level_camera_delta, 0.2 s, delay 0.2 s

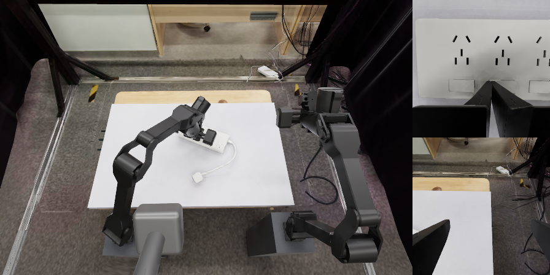R 314 637 447, -2 66 75, 100 -1 3, 86. L -44 869 481, 9 97 23, 92 1 -39, 0. Camera 908, 0 88 48, 100 0 0

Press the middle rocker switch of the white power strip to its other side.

R500500500500500500501 L496460496499500501540
